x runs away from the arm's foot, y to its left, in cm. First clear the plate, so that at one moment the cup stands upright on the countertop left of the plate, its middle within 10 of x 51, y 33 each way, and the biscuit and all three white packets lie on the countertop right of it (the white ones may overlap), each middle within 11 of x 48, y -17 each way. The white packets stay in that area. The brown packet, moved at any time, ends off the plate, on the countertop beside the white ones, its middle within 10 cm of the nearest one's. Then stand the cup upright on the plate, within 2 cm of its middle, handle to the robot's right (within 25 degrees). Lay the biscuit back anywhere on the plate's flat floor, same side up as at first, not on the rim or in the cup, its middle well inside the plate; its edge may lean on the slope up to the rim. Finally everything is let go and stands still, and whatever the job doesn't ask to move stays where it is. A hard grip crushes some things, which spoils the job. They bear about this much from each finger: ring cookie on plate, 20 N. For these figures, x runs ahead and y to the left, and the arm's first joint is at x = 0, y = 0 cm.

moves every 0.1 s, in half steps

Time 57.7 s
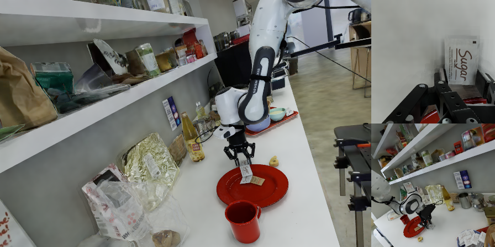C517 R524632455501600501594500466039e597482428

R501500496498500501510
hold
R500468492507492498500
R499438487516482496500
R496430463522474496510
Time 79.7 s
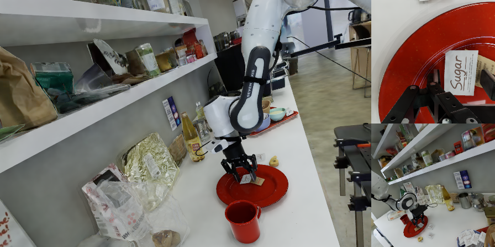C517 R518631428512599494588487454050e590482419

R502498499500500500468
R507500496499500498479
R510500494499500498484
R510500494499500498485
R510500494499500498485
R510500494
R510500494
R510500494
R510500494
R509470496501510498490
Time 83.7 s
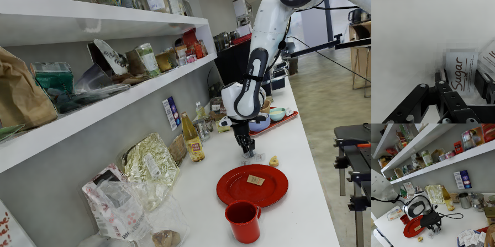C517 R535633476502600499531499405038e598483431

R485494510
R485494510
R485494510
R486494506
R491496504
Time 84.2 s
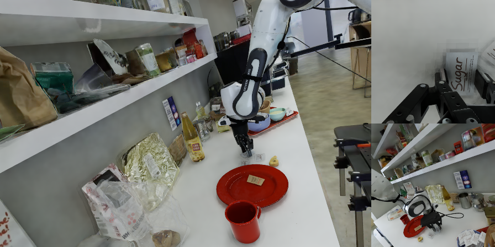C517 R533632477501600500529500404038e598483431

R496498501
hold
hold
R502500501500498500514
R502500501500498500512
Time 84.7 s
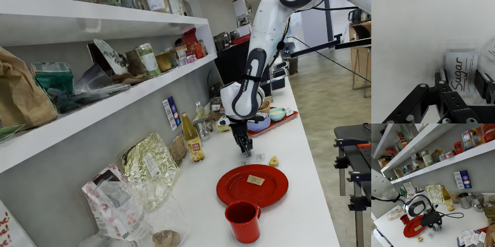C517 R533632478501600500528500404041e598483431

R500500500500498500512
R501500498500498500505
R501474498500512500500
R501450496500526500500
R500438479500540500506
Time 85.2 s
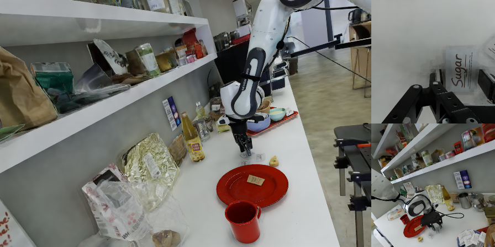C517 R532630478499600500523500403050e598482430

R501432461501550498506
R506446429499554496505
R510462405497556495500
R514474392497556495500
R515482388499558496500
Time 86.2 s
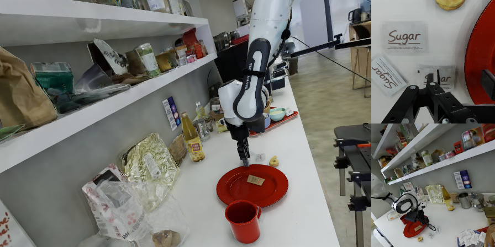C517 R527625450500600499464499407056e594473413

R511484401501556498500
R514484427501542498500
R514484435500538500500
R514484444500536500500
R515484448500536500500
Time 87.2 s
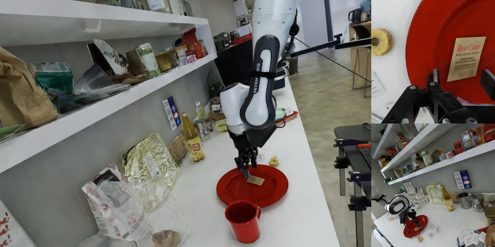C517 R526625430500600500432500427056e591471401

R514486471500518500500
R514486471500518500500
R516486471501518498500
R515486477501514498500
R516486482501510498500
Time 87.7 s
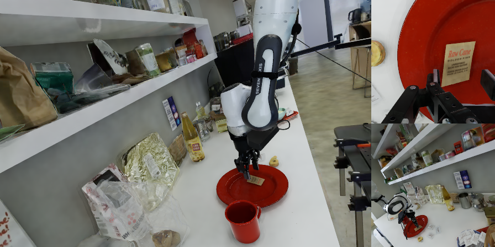C517 R525625426500600500427500432056e591470399

R516486488498508499500
R517488490498506499500
R517488490498506499500
R517488492
R515488492
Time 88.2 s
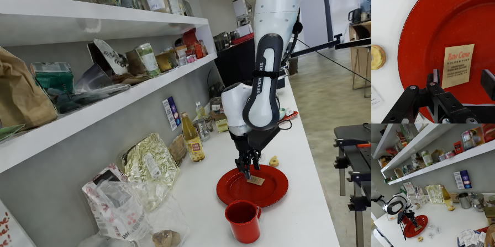C517 R526625425500600500426500433056e591470398

R510490494
R505492495
R503498497
hold
hold
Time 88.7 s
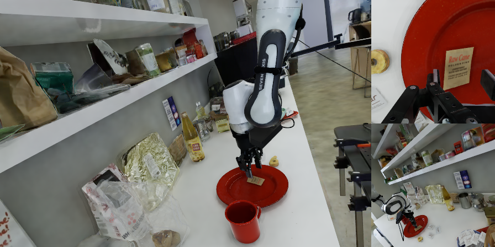C517 R528623425500600500424500435056e593468398

R498504501
R498504501
R498504501
R498504501
R498504501
R498504501
R497504503
R497502503
R497502503
R497502503
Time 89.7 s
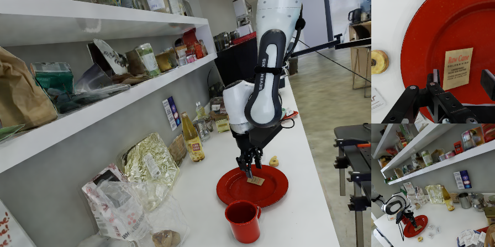C517 R527623424500600500425499434056e593468398

R497504503
R499502502
hold
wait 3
R500506500
R501512498501502498500
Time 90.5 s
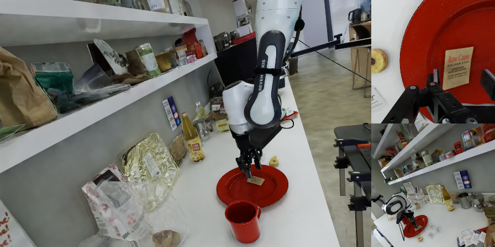C517 R527624425500600500425500434056e593469398

R499516498
R497520497500504500500
R495522496
R495522496502504501500
R493522496
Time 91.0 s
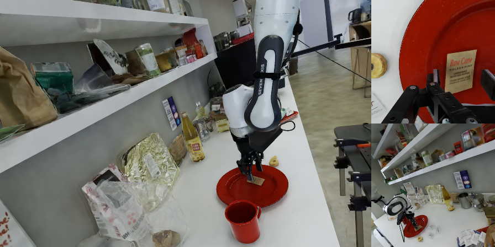C517 R528627425502600499423501436056e591470399

R493522496
R490522497
R490524497
R491522495
R491518495
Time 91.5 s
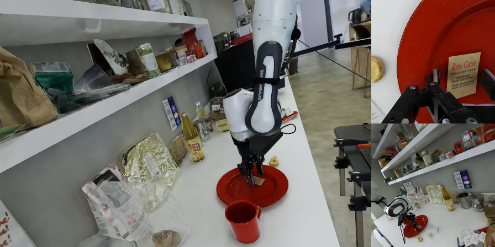C517 R528630425502600500423502436056e589473400

R491516495
R491512495
R490512497
R491510495
R491510495
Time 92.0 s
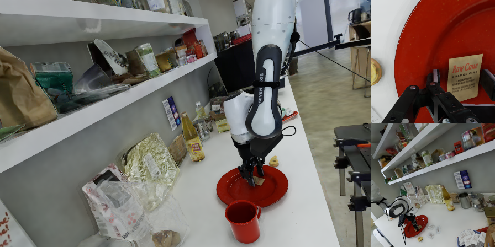C517 R528632425502600500423502436056e587474400

R491508495
R491506495
R491506495
R493506496
R495504496
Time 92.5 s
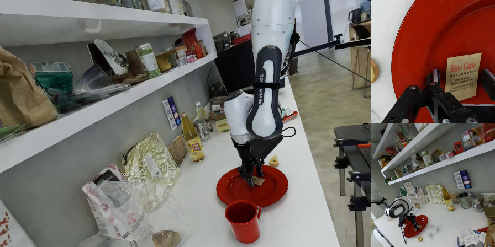C517 R527633425501600500423501436056e587474400

R497504497
R501504496
R501504496
R503504497
R503504497
R503504497
R503504497
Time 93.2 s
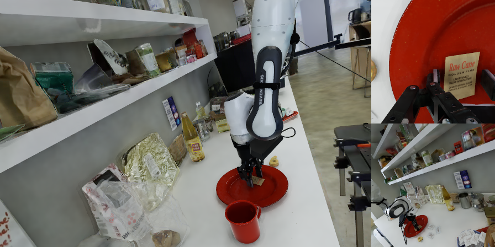C517 R526633425500600501423501436056e587475400

R503504497498502499468
R505504497498502499468
R505504497498502499469
R513508504499502498480
R517510507499502498483
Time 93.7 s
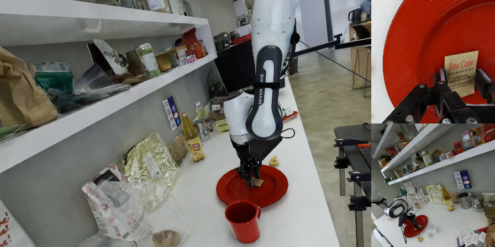C517 R525632423499600500423499436040e587474400

R517510507499502498484
R517510507499502498484
R517510507
R517510507
R517510507
R517510507
R517478507499496496490
R517446507499492496490
R537432525499488496490
R556418543499482496490
R569420551499480496490
R585434559499480496490
R594452564499480496490
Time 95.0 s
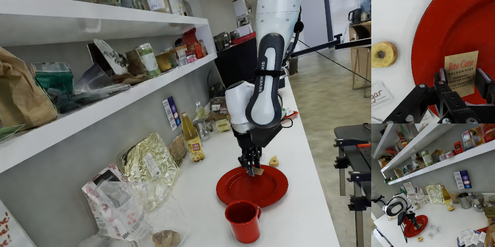C517 R529625429499600501426500432039e593469400

R598466565499478496490
R597472567499478498490
R595474568499478498490
R589474567500478500490
R587474566500478500490
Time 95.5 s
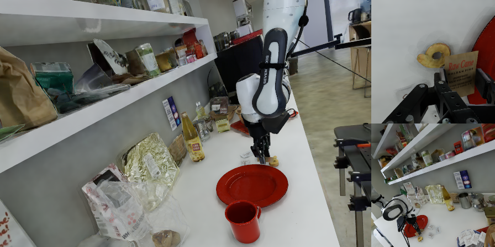C517 R545624443501600500433501426039e600466407

R585474566499478502490
R584474563499478502490
R582478563499478502490
R579482560499478502490
R570484553501480502490
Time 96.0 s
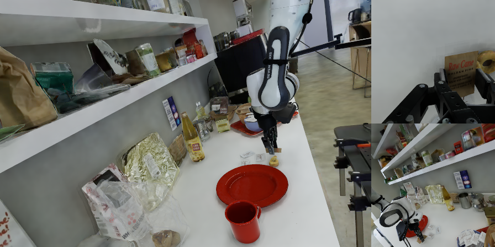C517 R559624456501600500439500421039e605465413

R551482533501484502490
R532498518502484501490
R517510505500484500490
R511518499500484500490
R510524503499486502490
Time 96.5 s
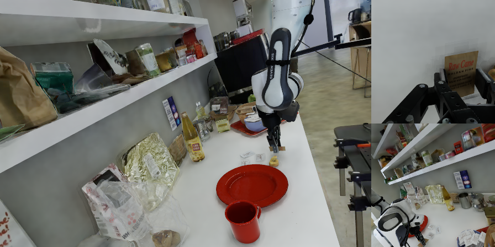C517 R564626458501600500443500418039e606466416

R510518507499488502490
R510514509499490502490
R507510510500492500490
R503510511502492501490
R501510511502492501490
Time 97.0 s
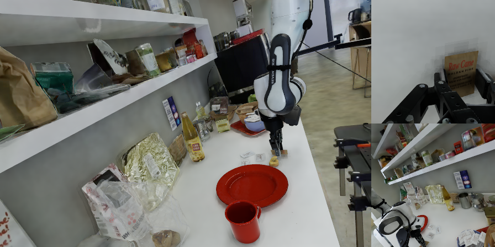C517 R565630458501600500444500417039e604468419

R499512510502492501490
R499510510500492500490
R499504510500492500490
R499498512500492500490
R499494512499492502490
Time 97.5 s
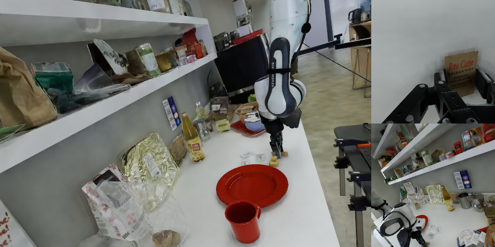C517 R565633458501600500444500417039e603470420

R501494511499492502490
R501494511499492502490
R503494511500494500490
R502494507
R501494502
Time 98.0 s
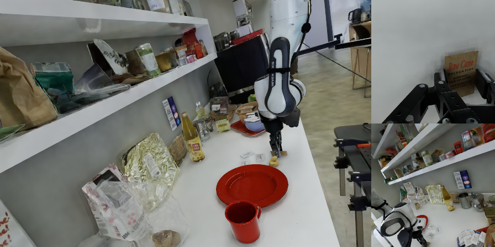C517 R565632460500600500447500415039e604470421

R501496498
R501496496
R501496496
R501496496
R501496496
R503496497
R503496497
R501496498
R501496498
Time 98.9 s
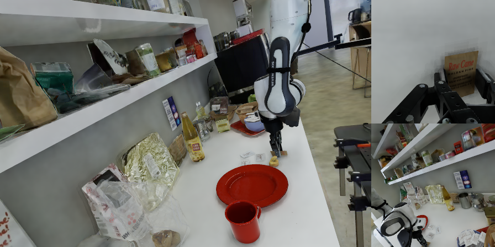C517 R565632459500600500447500415039e604470421

hold
hold
R501500498500500500514
R501500498500500500510
R501500498500500500510
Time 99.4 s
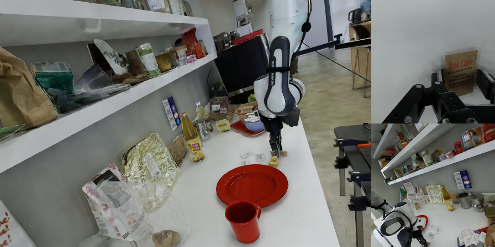C517 R565632460501600500447500415046e604470420

hold
R494468490500494500500
R490436485500488500500
R473428463502484501500
R459432445502482501500
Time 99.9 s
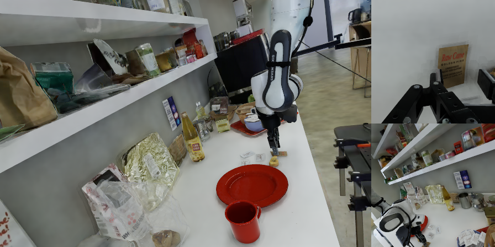C517 R562626457501600500452500412049e606466417

R452444428502482501500
R465466440500490500500
R463478440500492500500
R461482441500492500500
R452484434500490500500
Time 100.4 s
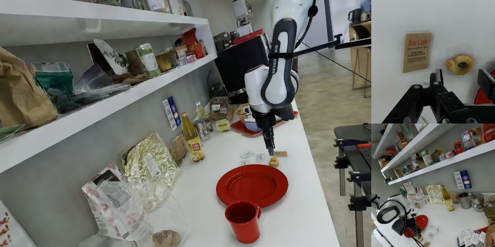C517 R553619446500600500461500408049e608462409

R461486447
R456484444502494501500
R454482443502494501500
R445480437502492501500
R456484450
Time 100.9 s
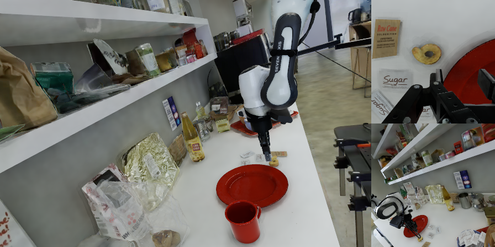C517 R545616434500600500468500405049e607460404

R450484448500494500486
R446484447500492500486
R438482439500490500488
R449486452500494500500
R446486447500494500500
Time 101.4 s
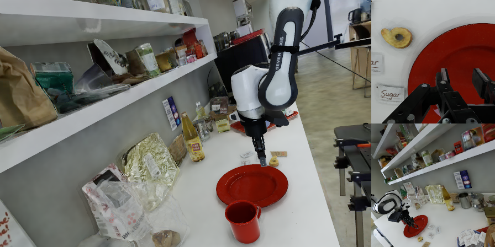C517 R537613423500600499475499403035e606460400

R445484445502492499500
R438484439502492499500
R448486450502494501500
R444488447500494500500
R442488446500492500500
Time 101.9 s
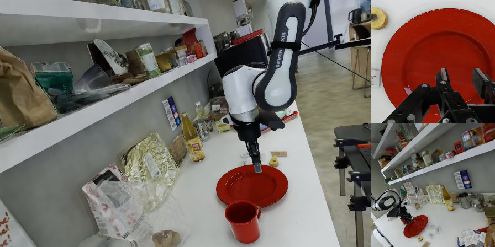C517 R529610413500600500482500402035e605460396

R436488438500492500500
R445494451
R442498446500494500500
R439502443501492498500
R431504435501490498500
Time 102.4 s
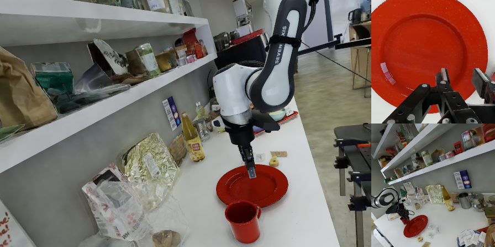C517 R520606401500600500490500400035e603460393

R440510448501494498500
R437514443500494500500
R439516445500494500500
R440518448501494498500
R443518451501494498500
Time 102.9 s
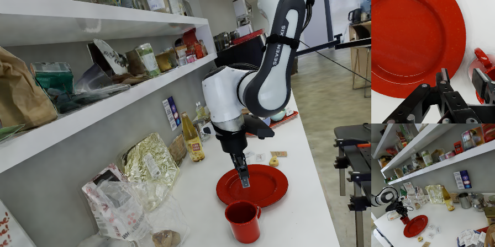C517 R512605391500600500497500400035e600462390

R451518461
R457518469500498500500
R461518475
R467518478498500499500
R469518479
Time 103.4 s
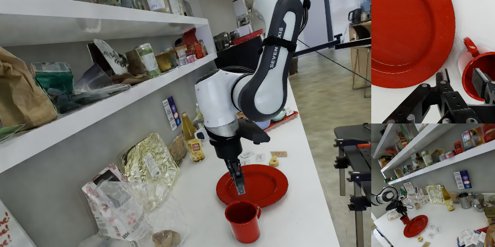C517 R506605385500600500501500400035e596464389

R471518479501500498500
R471518479
R471518477500500500500
R472518480
R477518485
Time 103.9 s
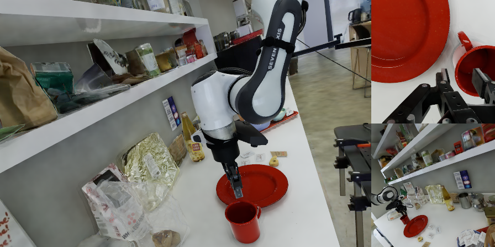C517 R504605382500600500503500400035e595465388

R482518491
R485518494
R487518496
R487518496
R487518496
R487516494
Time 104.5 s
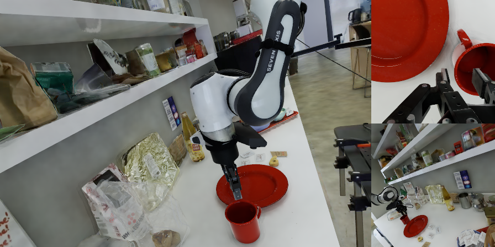C517 R503606382500600500502500400035e594466388

R489512495
R493508496
R496502499
hold
R502496501
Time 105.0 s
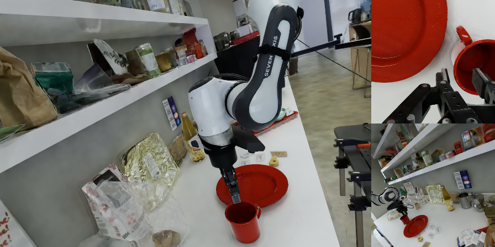C517 R501607381500600500502500400035e592468388

R502496501
R504496501
R504496501
R504496501
R504496501
R504496501
R504496501
R504496501
R504496501
R504498501
R504500501
R504500499
hold
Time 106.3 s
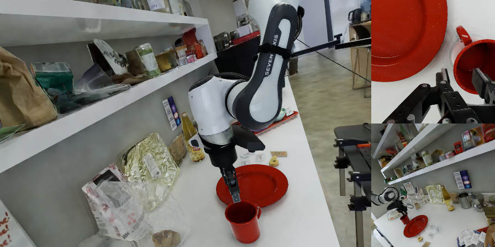C517 R501607381500600500502500400035e592467388

hold
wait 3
R500506500
R500512500
R500518500500502500500
R498524499
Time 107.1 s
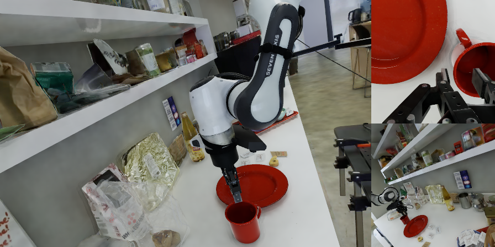C517 R502607381501600500502500400035e592467388

R494528500500504500500
R492532500
R489532501499506502500
R487534501
R485534502
